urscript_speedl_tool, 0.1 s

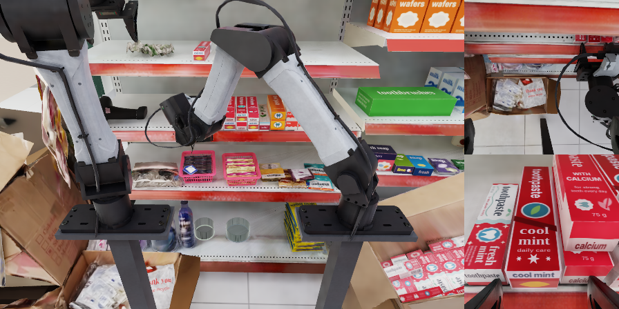R -114 403 814, 2 36 93, 100 -3 -1, 63. L -271 109 690, 3 90 44, 100 -3 0, 98. Camera 414, 0 52 85, 100 1 0

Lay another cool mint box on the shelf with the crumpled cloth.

speedl(in_tool([-0.004, -0.004, -0.001, -0.02, -0.03, -0.01]), a=5) # right
rq_move(108) # right
speedl(in_tool([0.000, 0.000, 0.000, 0.00, 0.00, 0.00]), a=5) # left
rq_move(0) # left
